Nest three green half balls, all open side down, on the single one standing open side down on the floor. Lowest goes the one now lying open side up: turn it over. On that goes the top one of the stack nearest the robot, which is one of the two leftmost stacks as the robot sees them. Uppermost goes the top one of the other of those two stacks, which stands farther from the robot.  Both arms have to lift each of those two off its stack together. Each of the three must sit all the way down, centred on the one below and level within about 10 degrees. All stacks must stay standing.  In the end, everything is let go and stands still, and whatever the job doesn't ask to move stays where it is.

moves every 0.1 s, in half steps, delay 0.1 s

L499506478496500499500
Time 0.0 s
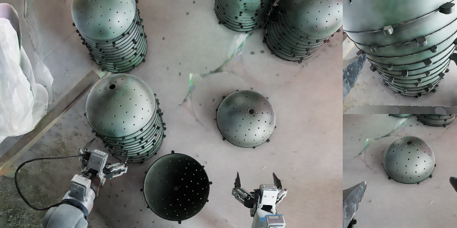C575 R566778281501557582600500499102e569702135 L462780302524559577595504468101e412702164

L501512455494498499500
L509522439487498499460
L519528435483496497460e487472486
L518522449487496497460e481480496
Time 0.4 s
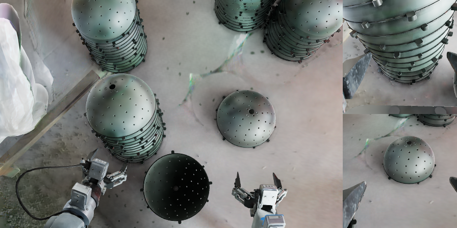C575 R566778281501557582600500499102e569702135 L463783293523564573595501469081e412699161

L529528453485498497474
L537538453481498498486
L540536459481496496495
L542536466483496496500e503522514
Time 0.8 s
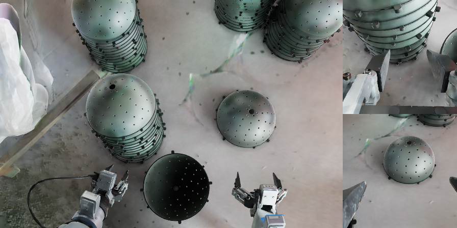C575 R566778281501557582600500499102e569702135 L469790283522572566596496472046e412698161

L545540470483496497500e499528523
L546538474483498497500
L532522485489498498500
L523518491491498498500e492520520
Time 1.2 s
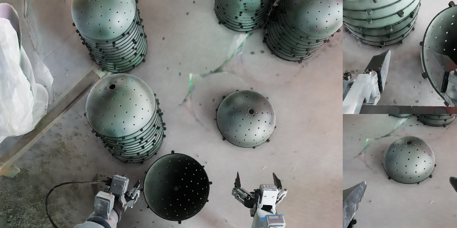C575 R566778281501557582600500499102e569702135 L476797277522579557596491475046e414703163

L524520489489498498500e485520528
L523518491492500500500
L521514491
L515514493496498499500e488512521
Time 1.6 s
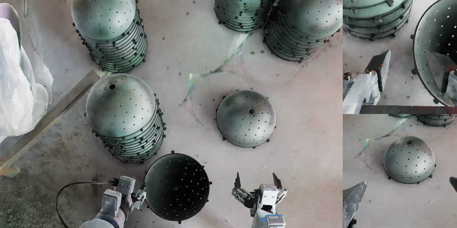C575 R566778281501557582600500499102e569702135 L480801275522582552597489477046e413706167

L513512493494498499500e479514527
L512508497
L513508495496502499500
L511510494
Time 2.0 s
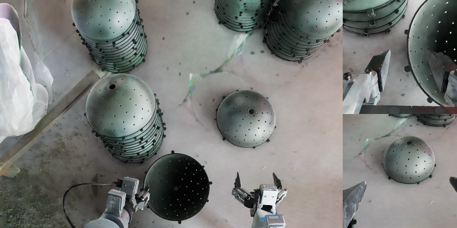C575 R566778281501557582600500499102e569702135 L483803273522584550597487478046e411708170

L510508498498498498500e485510524
L507506496e482508522
hold
hold
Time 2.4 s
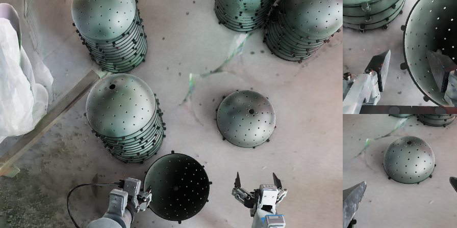C575 R566778281501557582600500499102e569702135 L484804272522585548597486479046e410709172

hold
hold
L503516512
L504530520
L507532521502500498500
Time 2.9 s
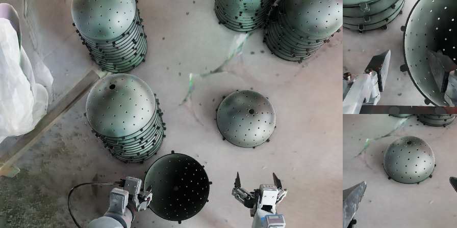C575 R566778281501557582600500499102e569702135 L484806274522585548597487479046e410710174

L504518511e485512528
L503516505e482510528
L504516509
L504516509
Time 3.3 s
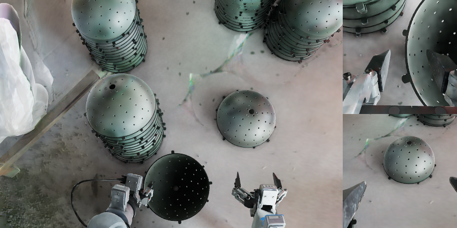C575 R566778281501557582600500499102e569702135 L485811276523584549597486479046e409714179

L504514509
L506512507
L505506503e489504517
L503508503500500498500e485504517
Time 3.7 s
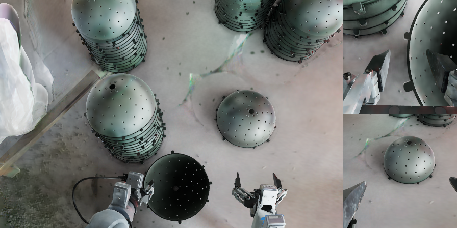C575 R566778281501557582600500499102e569702135 L486813278523584549597486479046e409715181

L502510508
L503508505
L502504502502500498460
L504500499502500498460
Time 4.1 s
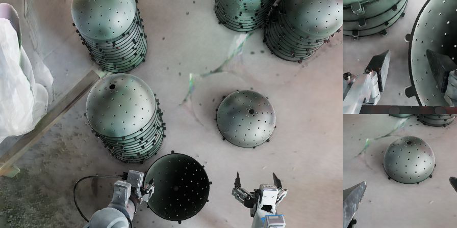C575 R566778281501557582600500499102e569702135 L486814279524584549597485479033e408716183

L501502496500502500467
L501502496498502500487
L499502496498500500495
L499502496498500500495
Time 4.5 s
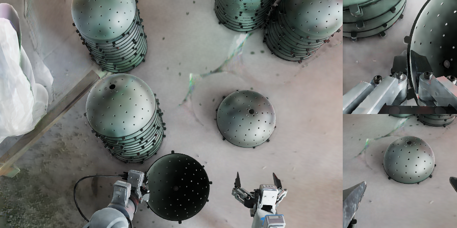C575 R566778281501557582600500499102e569702135 L486814279524584549596485479005e408716183

L499502496500500500495
hold
hold
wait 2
R499492494500498508460 L505488495500500498495
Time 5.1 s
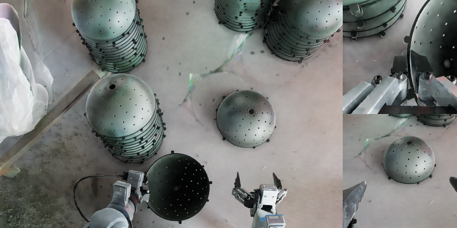C575 R566778281501557582600500499102e569702135 L486814279524583549596485479005e407716183

R496484491499498516460 L510474490501500494495
R499476484499498523460 L521452493503500485495
R496470480500496527460 L529438502505500476495
R499466478498494529464 L538438514508500470496
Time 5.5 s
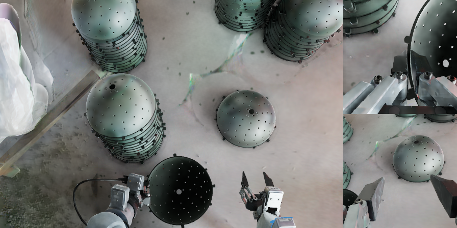C575 R564774279489557582598518501048e571698133 L490808276532581549594475478005e405713181

R499466478498494531476 L542446524509500467496
R501466477498496531491 L543454528509500467496
R501468475498496531500 L543460530509500465496
R499466476498494531500 L545462529509500465496
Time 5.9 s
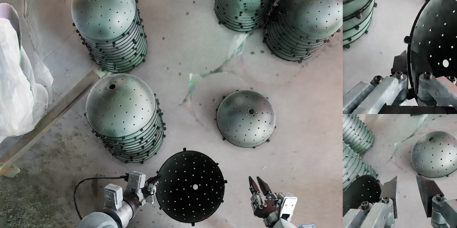C575 R562766274472552581591542504025e575693131 L500798279552568553585453476005e402711181

R501470475498494531500 L544460532509500467496
R501472475498496531500 L548456533509500467496
R501472475497496531500 L550456534509500465496
R499472476497496531500e535474499 L552454534509500465496
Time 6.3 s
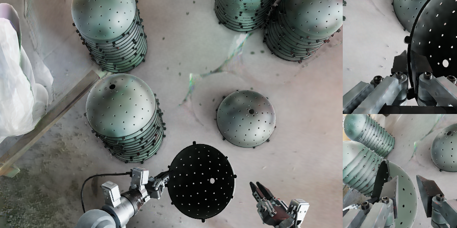C575 R561759270456544579577563507025e579688130 L510791284567550555571435473005e404713183

R499470476498496531500e541472501 L552454532509500467496
R497474474497494531500 L556450531509500465496
R498474474497494531500 L558450531509500465496
R501486485497498517500 L536470523506500480496
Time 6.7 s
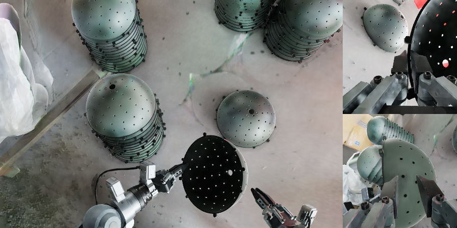C575 R559751265444532576559580510025e586684130 L521782288577529557553421469005e408718186

R501488485497498517500e541472508 L533468522506500480496
R496474482500496527500e553466511 L547452527508500472496
R496488480498494519500 L538462523506498478496
R496488480496496519500 L536464523506498478496
